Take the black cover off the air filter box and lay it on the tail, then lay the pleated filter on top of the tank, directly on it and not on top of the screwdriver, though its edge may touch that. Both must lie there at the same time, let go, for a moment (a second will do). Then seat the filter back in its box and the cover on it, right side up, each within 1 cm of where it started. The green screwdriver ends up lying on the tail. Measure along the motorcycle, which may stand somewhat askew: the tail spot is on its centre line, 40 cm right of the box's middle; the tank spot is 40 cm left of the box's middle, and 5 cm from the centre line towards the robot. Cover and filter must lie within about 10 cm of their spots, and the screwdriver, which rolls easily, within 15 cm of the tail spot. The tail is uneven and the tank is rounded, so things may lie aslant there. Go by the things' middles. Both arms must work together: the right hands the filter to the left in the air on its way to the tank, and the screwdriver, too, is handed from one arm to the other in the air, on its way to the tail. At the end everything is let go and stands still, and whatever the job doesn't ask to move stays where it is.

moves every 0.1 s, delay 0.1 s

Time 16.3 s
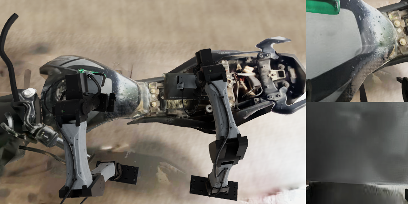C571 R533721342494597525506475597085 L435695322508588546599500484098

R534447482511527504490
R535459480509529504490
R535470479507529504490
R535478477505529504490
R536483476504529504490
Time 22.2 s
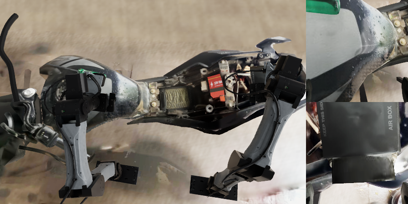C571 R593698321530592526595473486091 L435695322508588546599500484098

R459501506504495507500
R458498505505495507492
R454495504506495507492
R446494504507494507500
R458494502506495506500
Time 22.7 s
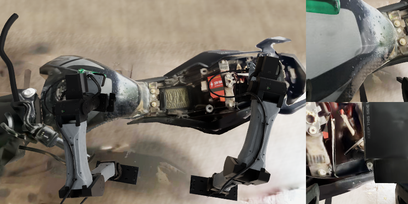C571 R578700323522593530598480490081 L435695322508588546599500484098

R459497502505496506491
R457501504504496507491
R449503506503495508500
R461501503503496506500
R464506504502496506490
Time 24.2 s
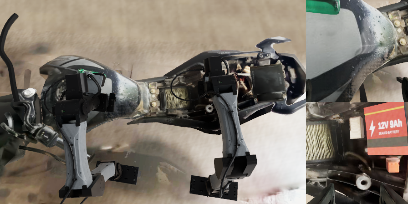C571 R542717334504595530600496498047 L435695322508588546599500484098

R469530506495496504500
R472532505496496504492
R473534507497496503492
R472540508496496503500
R476535504496496503500
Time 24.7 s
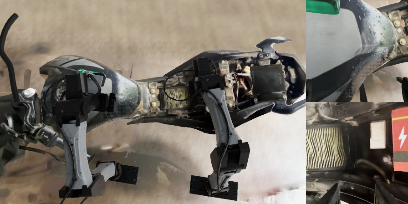C571 R533730340500596528600500500038 L435695322508588546599500484098

R482536504497496502500
R487535506499496502500
R488538506499496501500
R489530500497496500500
R490525499497496500492
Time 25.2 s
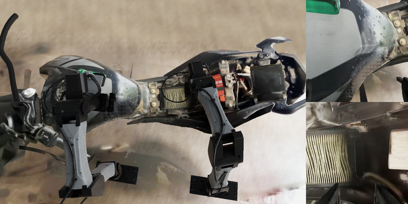C571 R530744344499596528600501500038 L435695322508588546599500484098

R490521501499496501492
R490522501498496501500
R491523498497496500500
R491520499498496500500
R491516498498496500500
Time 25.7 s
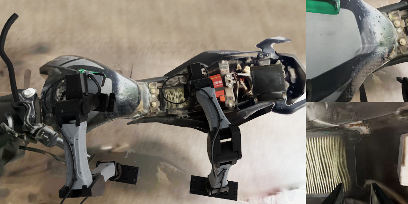C571 R530751346499596528600501500030 L435695322508588546599500484098

R491515498498496500500
R491512498498496501500
R491507497499496501500
R491501498500496501500
R492500498500496501500
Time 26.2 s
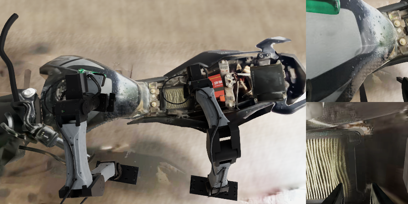C571 R530753346499596528600501500030 L435695322508588546599500484098

R492499498500496501500
R492499498500496501500
R492499498500496501500
R492500498500496501500
R491499498500496501500
R492500498500497500500
R492500498500497500500
R492499498500497500500
R492499498500496500500
R492500498500496501500
R492500498500496501500
R492500498500497500500
R490513501497497500500
R487527504495496500500
R487536504494497499500
R488534505495498500500
R489516505
R491512505499498500500
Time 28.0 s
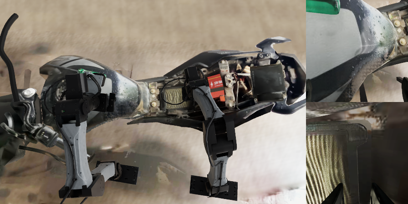C571 R529765346500598520600500501030 L435695322508588546599500484098

R491512505499498500500
R491513504
R491512505499498501500
R491509505499498501500
R491510504
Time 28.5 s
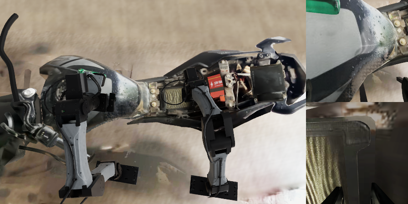C571 R529770346500598518600500500030 L435695322508588546599500484098

R492513504498497500500
R492513503498497500500
R491509504499496501500
R491504504500496501500
R491504504500496501500
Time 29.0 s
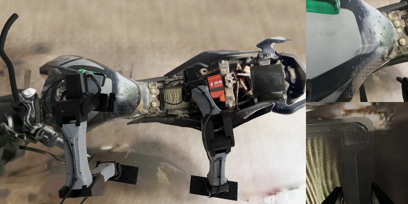C571 R529770346501598518600499498030 L435695322508588546599500484098

R491505504500496501500
R491505504500496501500
R491505504500496501500
R491505504500496501500
R491505504500496501500
R491504504500496501500
R491504504500496501500
R491505504500496501500
R491505504500496501500
R491505504500496501500
R491504504500496501500
R491504504500496501500
R493491503502497501500
R494477501504498502500
R492476500504498502500
R491474499504499502500
R490487500503499502500
R490499501501499502500
R491504501
R493510501
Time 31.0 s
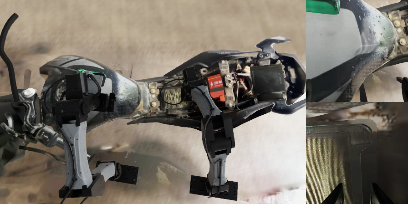C571 R528768346500598519600500499030 L435695322508588546599500484098

R494515499498499500500
R495518496496499500500
R495516495496499500500
R495517496496499500500
R495512497497499500500
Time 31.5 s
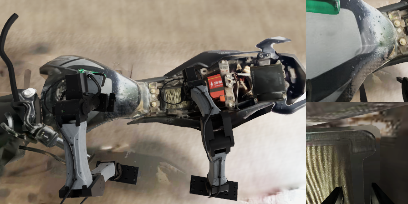C571 R528770347500598520600501499030 L435695322508588546599500484098

R495508498498499500500
R495508498
R495508498
R495508498
R495508498
R495508498
R495508498
R495508498
R495508498
R495508498
R495508498
R495508498
R495508498
R495508498
R495508498498499500470
R495508498498499500470
R494507497498499501489
R495507498498499501489
R495507498498499501489
R495495497500499501490 L512502499504497499492
R494484497502499502490 L524504498507495499492
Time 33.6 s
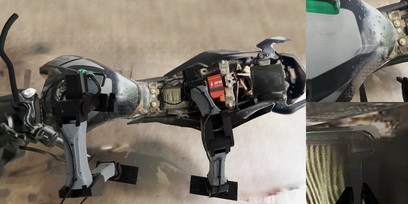C571 R528770347500598520600500499011 L435695322508588547599500484096

R497477498503499501490 L534506497509492497487
R500470499504500501490 L533505497509488497491
R500462499506500502490 L531507500509485496487
R500456500508500502490 L529509502508484496491
R498455501508500502490 L528512504507483497487
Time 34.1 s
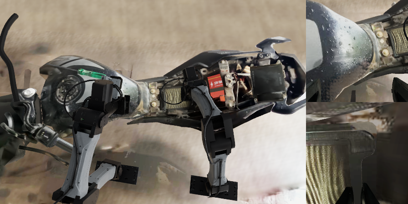C571 R528766347500598521600500499011 L453698322511582556599497485076

R498458499507499502490 L527514506506483498491
R498467499506499502490 L516511506505485499495
R498463501508500502490 L517513508504485500490
R497459501509499502490 L522515509505486500491
R498463501508499502490 L519513507505488500500
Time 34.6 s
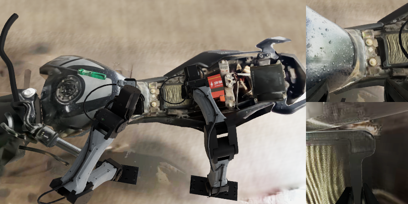C571 R528757347499596527600501499011 L466703324506578562600495496058

R498457501510500502490 L518510505507487499491
R498453500511500502490 L522504505510487498491
R494444497510497502490 L525503505510488498487
R491440494509495502490 L521504505509488498491
R486438496508493501490 L518503505509488498495
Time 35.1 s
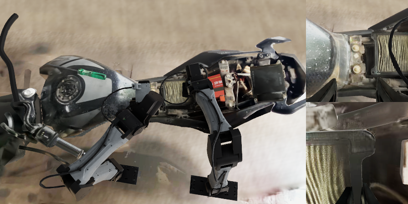C571 R528745346498594534600503499011 L479707325503573568600492504041

R481438495506490501490 L519502505509488498491
R480443493504489500490 L518502506509489498491
R481449492504490500490 L517500506509490498500
R484459495504492501490 L512495506508491498500
R486465495503493501490 L505492505507493498500
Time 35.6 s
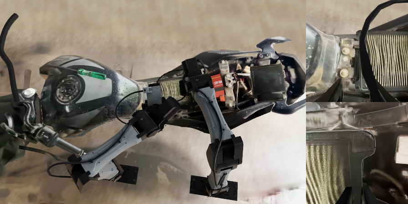C571 R524730343496595532600501508011 L488711325498568573599491512031

R488470495502493500490 L501488505506495498500
R487474496501493500490 L499485504506497497500
R488479496500493500490 L500486503505498498500
R488484497500494500490 L500486503505498498500
R490488498500495500490 L499486503505498498500
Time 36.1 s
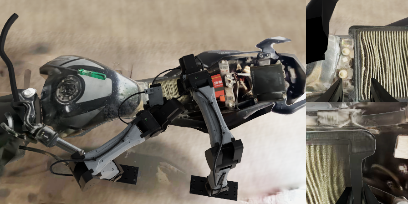C571 R521722341495595530599500513011 L488712326495567574598490515031

R493488498501497501490 L499486502505498498500
R497488498502499501490 L499486502505498498500
R499487498503499501490 L499486502505498498500
R499488498503499501490 L499486502505498498500
R498488498503499501490 L500486502505498498500
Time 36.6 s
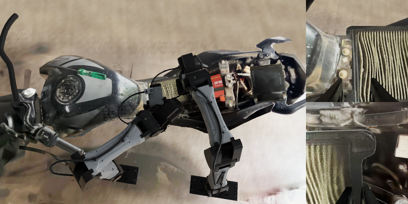C571 R520722341495595530599500515011 L488712326495567574598491515031

R498488498503499501490 L500487502504499498500
R498488498503499501490 L500488502503499498500
R498488498503499501490 L500490501503499498500
R498488498503499501490 L500490501503499498500
R499488498503499501490 L500491501502500498500
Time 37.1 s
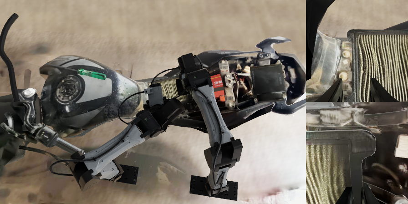C571 R520722341495595530599500515011 L488710326494566575598490516031

R499488498 L501492501502500498500
R499489498 L501492501502500498500
R499491499 L501492501502500498500
R498492499 L501492501502500498500
R498492499 L501492501502500498500
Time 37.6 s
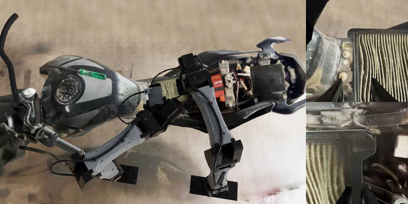C571 R520721340495595530599500515011 L488710326494565575598490516031

R498492499 L501492501502500498500
R499492499 L501492501502500498500
R498492499 L500492500
R498492499 L500494500
R499493499 L500496500
R499493499
R498493499
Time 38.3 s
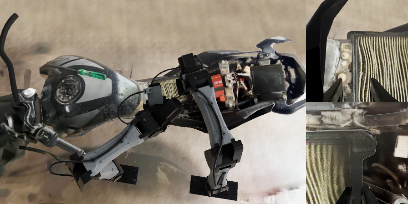C571 R520720340495595531599500515011 L488708326495564576598488516031

R498493499
R498494499
R499493499
R499493499
R498494499
R498494499
R498494499
R499494499 L502513505497500502500
R499494499 L505525509493500503500
R499494499 L504526509493500504500
R498496500 L505531508491501505500
R498496500 L502530509490501504500
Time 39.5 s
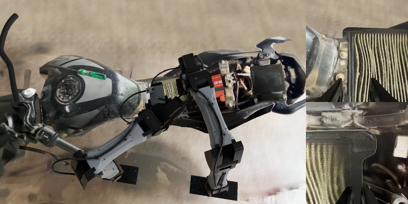C571 R520720340495595531599500515011 L490711328494566575598490516031

R498496500 L501532509489501505500
R498496500 L501532508489501505500
R499496500 L501525505491501504500
R498496500 L500522504492501503500
R499497499 L498520504493501503500
